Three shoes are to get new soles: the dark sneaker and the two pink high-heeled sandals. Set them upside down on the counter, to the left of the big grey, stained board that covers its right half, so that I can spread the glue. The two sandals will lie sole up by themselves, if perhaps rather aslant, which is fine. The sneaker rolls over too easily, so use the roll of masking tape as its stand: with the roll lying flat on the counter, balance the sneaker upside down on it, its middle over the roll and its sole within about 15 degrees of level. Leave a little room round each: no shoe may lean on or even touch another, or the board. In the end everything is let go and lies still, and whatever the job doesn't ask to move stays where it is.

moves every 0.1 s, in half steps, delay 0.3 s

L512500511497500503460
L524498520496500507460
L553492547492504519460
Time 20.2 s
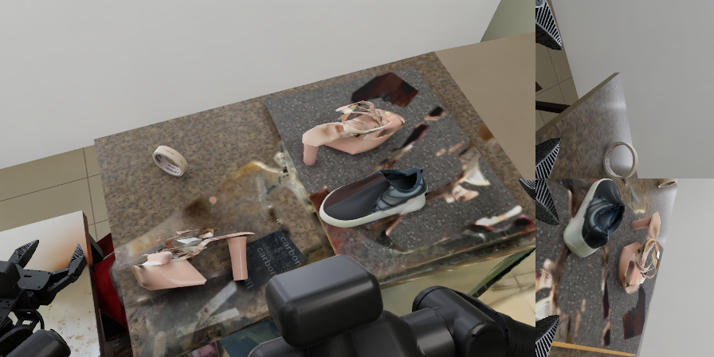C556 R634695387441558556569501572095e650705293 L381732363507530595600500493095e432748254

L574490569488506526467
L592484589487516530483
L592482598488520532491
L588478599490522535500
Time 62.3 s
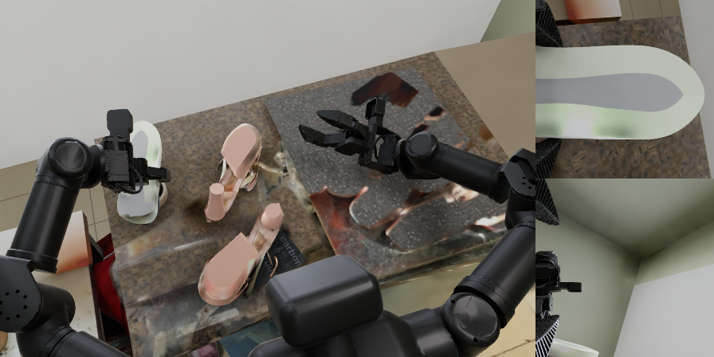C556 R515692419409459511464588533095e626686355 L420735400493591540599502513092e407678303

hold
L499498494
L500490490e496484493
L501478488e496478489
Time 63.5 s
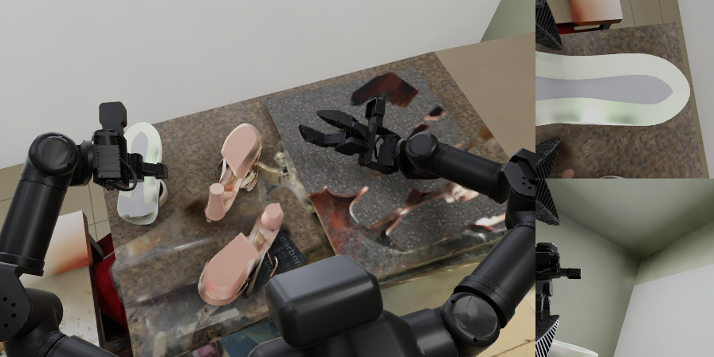C556 R515692419409459511464588533095e626686355 L422720393495591542599499512095e406671299

hold
hold
hold
hold
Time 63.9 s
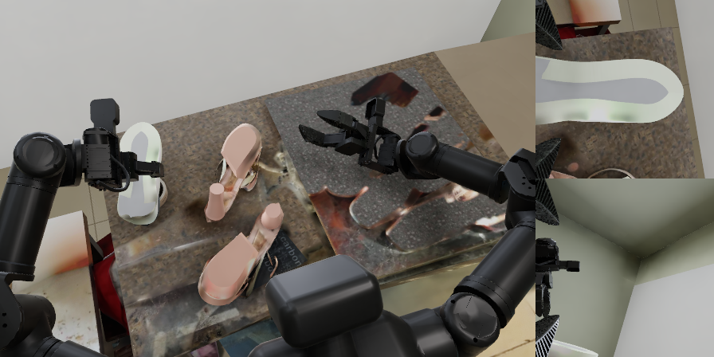C556 R515692419409459511464588533095e626686355 L421716392496590543599499512095e405669296

hold
hold
hold
hold
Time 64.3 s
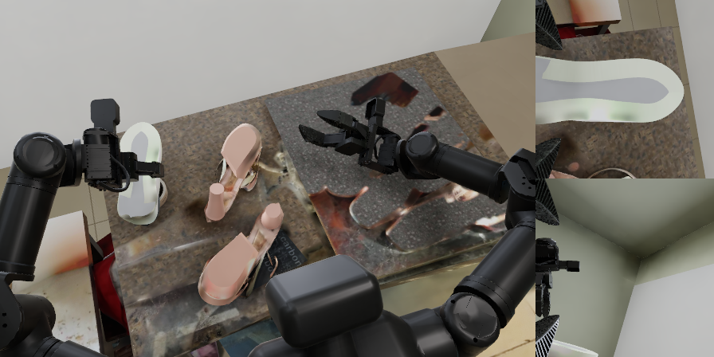C556 R515692419409459511464588533095e626686355 L422716391496590543599499512095e405669296

hold
hold
hold
hold
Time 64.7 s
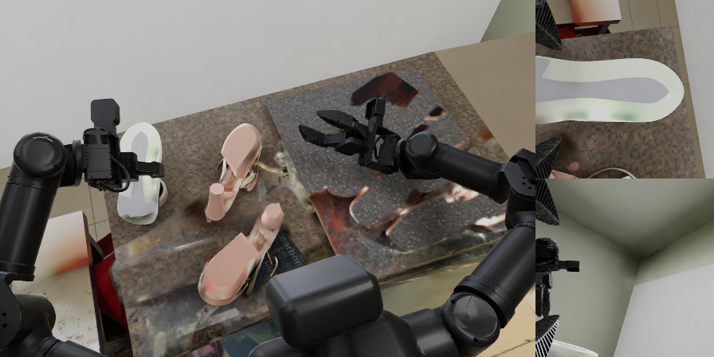C556 R515692419409459511464588533095e626686355 L422716391496590543599499511095e405669296

hold
hold
hold
hold
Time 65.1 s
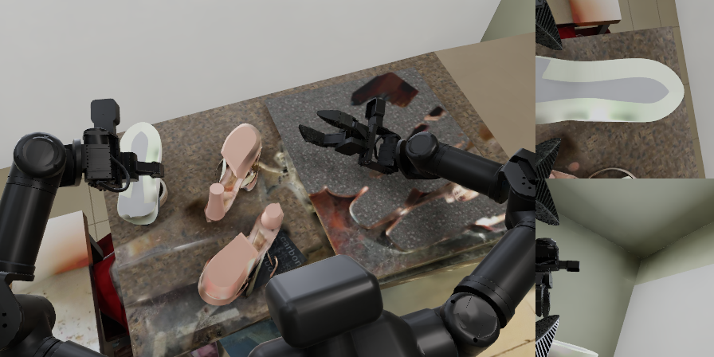C556 R515692419409459511464588533095e626686355 L422716391496590543599499511095e405669296

done
